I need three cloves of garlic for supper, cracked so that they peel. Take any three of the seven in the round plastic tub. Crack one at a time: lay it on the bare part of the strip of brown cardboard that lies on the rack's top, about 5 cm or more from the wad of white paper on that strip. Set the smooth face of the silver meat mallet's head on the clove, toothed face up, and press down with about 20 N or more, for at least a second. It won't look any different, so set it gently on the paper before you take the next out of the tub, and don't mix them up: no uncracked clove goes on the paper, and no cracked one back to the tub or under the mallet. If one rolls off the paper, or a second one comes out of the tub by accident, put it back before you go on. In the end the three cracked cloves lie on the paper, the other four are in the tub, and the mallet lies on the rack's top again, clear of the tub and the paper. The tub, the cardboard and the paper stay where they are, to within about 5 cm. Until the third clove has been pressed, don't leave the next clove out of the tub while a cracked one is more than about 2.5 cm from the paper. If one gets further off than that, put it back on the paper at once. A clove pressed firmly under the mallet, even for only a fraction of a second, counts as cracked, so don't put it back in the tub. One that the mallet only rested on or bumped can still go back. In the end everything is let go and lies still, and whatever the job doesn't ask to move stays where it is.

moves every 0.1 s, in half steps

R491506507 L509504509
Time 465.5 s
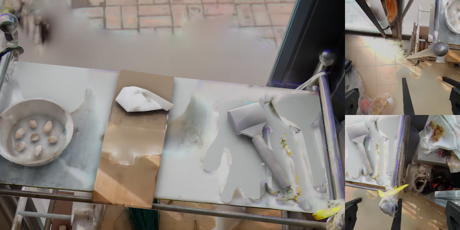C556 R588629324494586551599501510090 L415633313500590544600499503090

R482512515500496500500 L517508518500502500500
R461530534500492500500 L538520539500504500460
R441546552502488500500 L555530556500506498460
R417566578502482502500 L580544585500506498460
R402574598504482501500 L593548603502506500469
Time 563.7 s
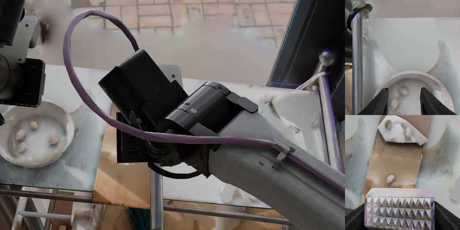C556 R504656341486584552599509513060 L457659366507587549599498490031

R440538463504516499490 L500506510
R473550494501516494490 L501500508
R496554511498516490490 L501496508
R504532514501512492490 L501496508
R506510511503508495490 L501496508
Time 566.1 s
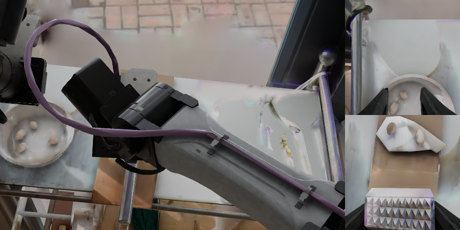C556 R499667351496584554600504502060 L457659367506587550600498491031

R498548500486494490490
R497538492487494492490
R497532492489494494490
R496524490491494495490
R498520488491494497490
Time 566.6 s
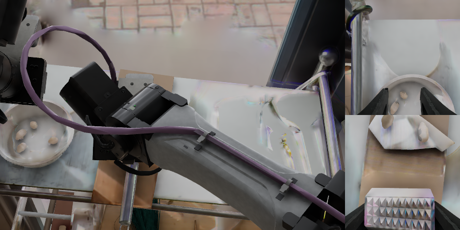C556 R499673352499586551600500501060 L457659367506587550600498491031

R508554470478492491490
R517590451463490483490
R537638413443490472490
R556682380421488462490
R576712349406490454490
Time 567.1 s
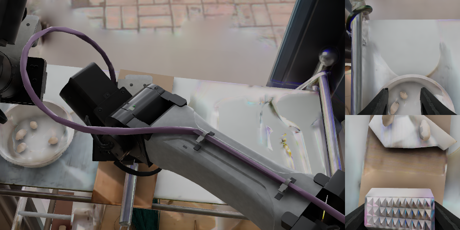C556 R499674352499586550600500502060 L457659367506587550600498491031

R595742315386490445490
R595738317388490446490
R593730320391492448490
R593720320391492450490
R593720320391492450490
R593720320391492450490
R593720320391492450490
R593720320391492450490
R593720320391492450490
R591720320393492450490
R591720320393492450490
R593720320393492448490
R594720322393492448490
R594720322393492450490
R593720320393492450490
R593720320393492450490
R593720320393492448490
R566662364418490464490
R540604409444490478490
R520528448473492494490
R502460486501494508490
R502450484501494508490
R503444483502494510490
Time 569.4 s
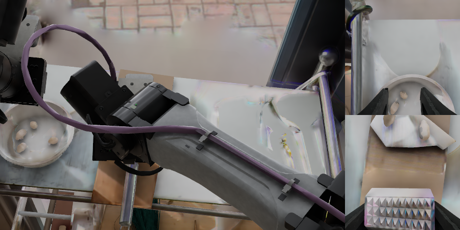C556 R499672351498587550600501502060 L457659367506587550600498491031

R510412486510494515490
R514384488515494520490
R566392506519484515490 L513500494500504500500
R611412527520474511490 L527500490500508500500
R657462548516466500490 L559500475500516500500
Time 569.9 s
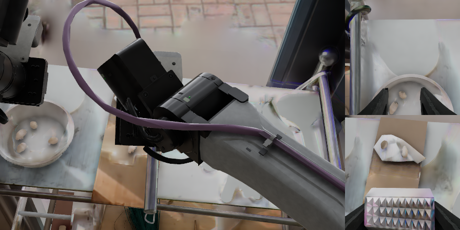C556 R511657352489581557599508507060 L459659367507587550599498489031

R668494565515458492490 L591500462500524500500
R652514566515448490490 L631502443500532500500
R635522560513440490490 L653502430500538500500
R588546545505444493490 L660508423498540500500
R548566535497450496490 L658516423496540503500
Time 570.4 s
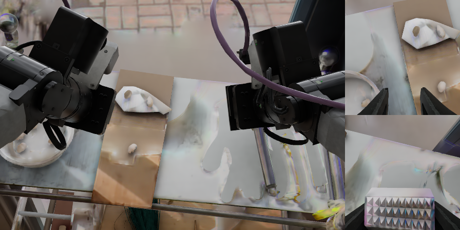C556 R547663364489582556598500520060 L485660357518586547595498468031

R499570518492460499490 L609552447489528508500
R469580507486466502490 L565590474482516513500
R469574497484476502490 L521608493478506516500
R477556493488484504490 L496602499480500515500
R479540495491488505490 L493568497485500510500
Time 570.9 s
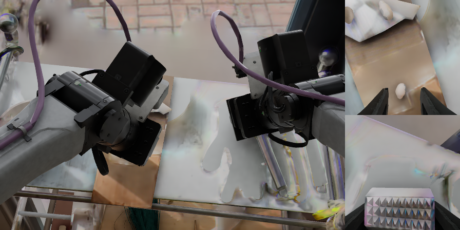C556 R549675367486586549595497532060 L501672350519591538589500455031

R481536495491490505490 L491546497489500508500
R481532493493490505490 L493534497491500505500
R481524493493490507490 L491532497493500505500
R483514493497490507490 L491524497493500505500
R481510493497490507490 L491520495494500503500
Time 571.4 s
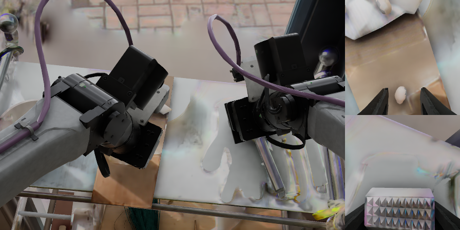C556 R549678368486587547594497533060 L501675350518592536589500455031

R483510493497490507490 L491520495494500503500
R483512493497490507490 L491520495494500503500
R485512492497492507490 L493520495494500503500
R489512494497494505490 L495520495494500503500
R493508495 L495518493494500503500
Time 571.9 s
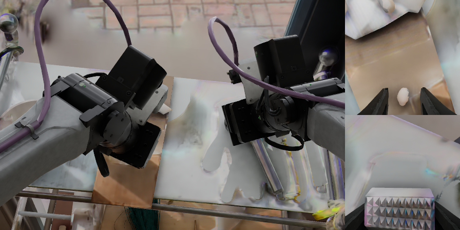C556 R547679367482587546593501536060 L501676350517592535590500456031

R498504498 L497512492
L497508494
L497506494
L497504496
L497502496
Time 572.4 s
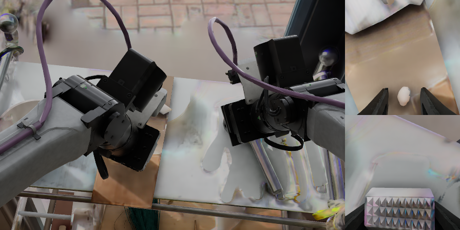C556 R546679367481587546593501537060 L500677350516593534590501456031

L500500500
hold
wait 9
L500498500500500500476
L500498500500500500476
L500498500500500500488
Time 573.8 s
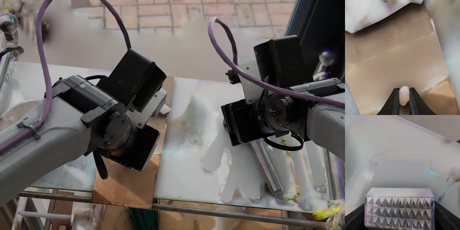C556 R546679367481587546593501537060 L500677349516593534590501456009

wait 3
L500486500504500497500
L500474500506500497500
L500442498511500492500
L500408498518500487500
L500370528531494481500
L501340559543486475500
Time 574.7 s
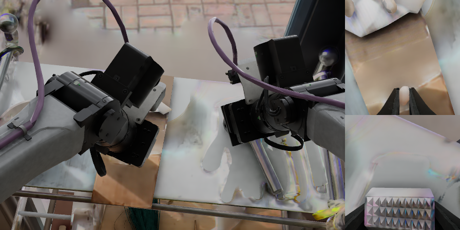C556 R546679367481587546593501537060 L500671350519591538590500456009

L505368609547476475500
L507404649547466477500
L506474631530468487500
L507544596512476498500
L503570546499484504500
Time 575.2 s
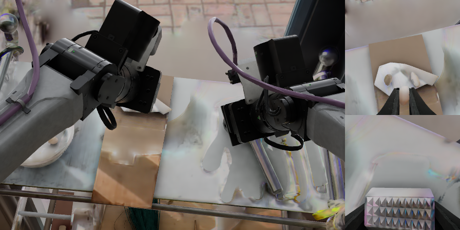C556 R546679367481587546593501537060 L501664370519582555595499468009

L504548524499490504500
L503508518506492499500
L505490517510494498500
L505484517510494496500
L504484516510494496500
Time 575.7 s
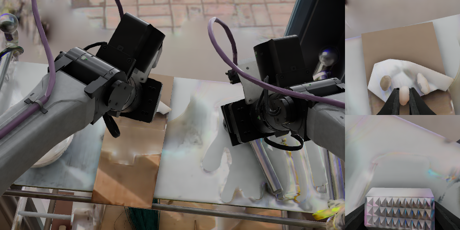C556 R546679367481587546593501537060 L501671371516584552595500470009

L506484515510496496500
L506484515510496496500
L506484515510496496500
L504484514508496497500
L504486512508496497500
L504488510506496499500
L503492506
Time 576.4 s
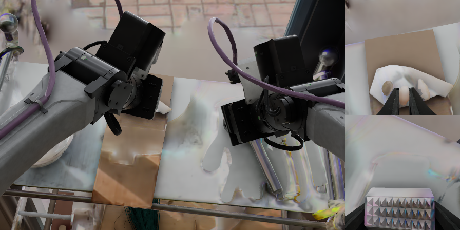C556 R546679367481587546593501537060 L501670373516582555596500472009

L503494504
hold
hold
hold
L500504498
L500504498
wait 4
L503506495
L505510495496502501500
L505516495
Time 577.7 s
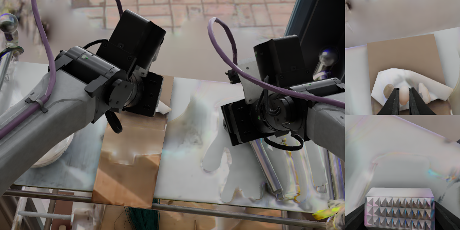C556 R546679367481587546593501537060 L501669374515581556596500473009

L503520495
L503520493496502503500
L503516493
L503516493
L503516493
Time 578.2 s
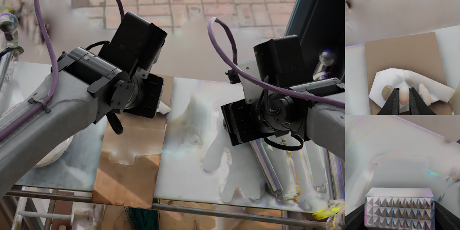C556 R546679367481587546593501537060 L501671374515582555596501473009

R500502498500500500517 L503514493496502501508
R500502498500500500517 L501512496496502501508
R500500500500500500514 L499512496496502501505
R498496502 L499510496
R498496502 L499506496
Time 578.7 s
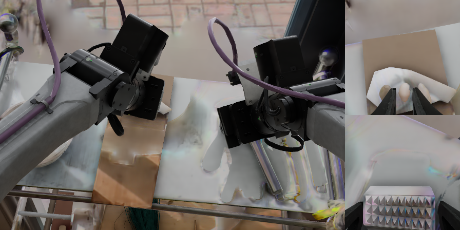C556 R546680366481587545593501537075 L502672374515582555596501473016

R498498502 L499504496
R498486502504500501500 L499492496500500498500
R498476502507500503500 L499480496504500497500
R498446500513500504500 L497446496509500495500
R500418500521500507500 L495414497515500492500
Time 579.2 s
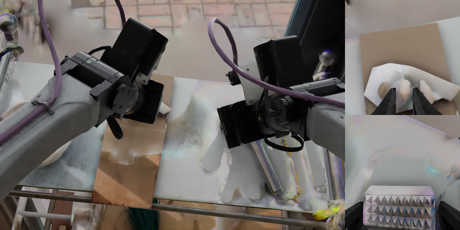C556 R547679366481587545593501537075 L501674373514583553596501472016

R504376487528500508500 L470368501522494486500
R505340481534500511500 L442332503528488484500
R508336476534500511500 L398328508526480486540
R510354472530500510500 L357344518522470488540
R508394476521500507500 L335378520515466494526
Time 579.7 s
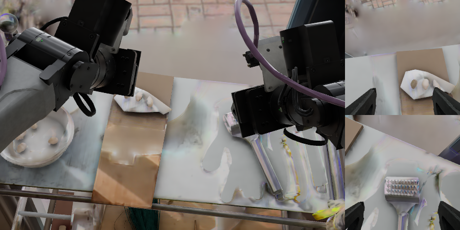C556 R548658361478580556593500537075 L487652375514576564598497481056

R505422483515500504500 L334408514508464497505
R501442494513500504500 L363428503506470499500
R500450502513500504500 L386432497506474499500
R499446508517500505500 L420434492508482499500
R500444510517500505500 L440434491510486498500
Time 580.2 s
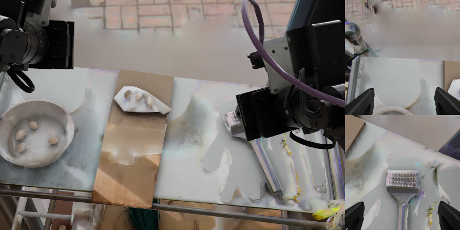C556 R549656358478581555593500537075 L464647378504576565600497497059

R498444510517500505500 L462438492510490498500
R498444510517500505500 L476440492510492498500
R496448511517500505500 L482440491512494498500
R497460509513500504500 L485438494514494496500
R497480509509500503500 L485438496514494496500
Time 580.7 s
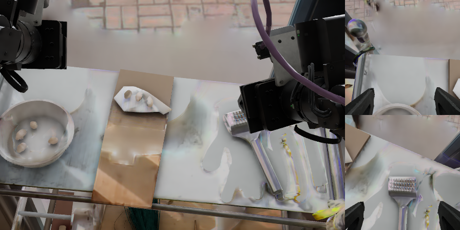C556 R549649359477576560593500537075 L462647378503577564600498498059

R497496507 L485438496514494496500
R499504504 L485442496514494498500
R498506502 L488454498510496498500
R500508500 L492476501506498499500
R500508500 L498498502
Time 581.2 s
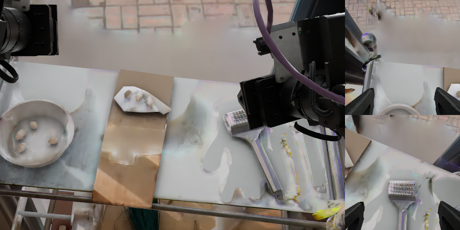C556 R548648360476575562593499537075 L460637377503572569600496500059

R500508498 L500514502
R502510498 L502516502
R500510498 L502516502
R502510498 L502514502
R500508498 L502514500
R502508498 L502514502
R500508498 L502514502
R500508498 L502514500
R500506500 L502514500
L502514500
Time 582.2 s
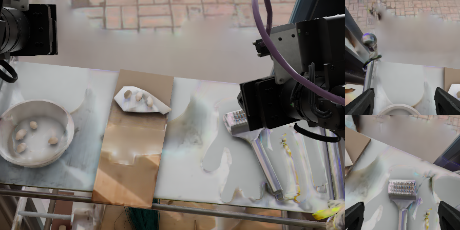C556 R548649360476575561593499537075 L460637377502572569600496501059

L502512502
L502510502
L502508502
L502504500
hold
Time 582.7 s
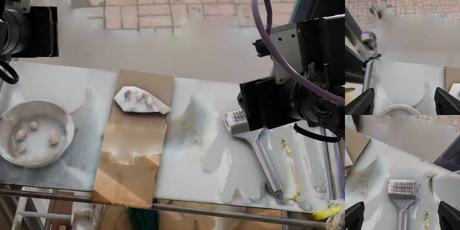C556 R548649360476575561593499537075 L460638377502573568600496501059

hold
hold
hold
hold
hold
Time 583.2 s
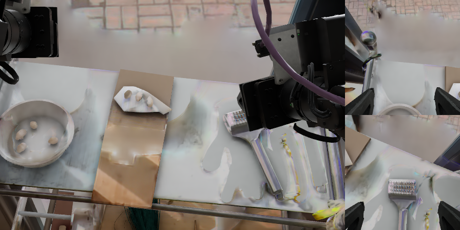C556 R548649360476576561593499537075 L460639377502573568600496501059

hold
hold
hold
hold
hold
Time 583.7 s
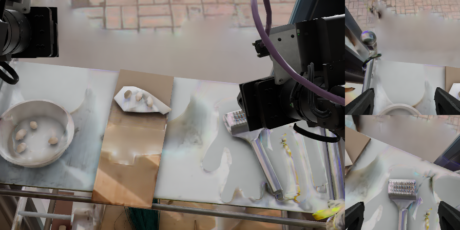C556 R548649360476576561593499537075 L460639377502573568600496501059

hold
hold
hold
hold
hold
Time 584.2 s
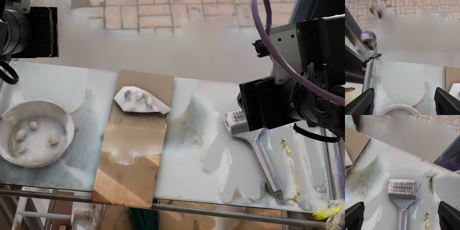C556 R548649360476576561593499537075 L460639377502573568600496501059

done
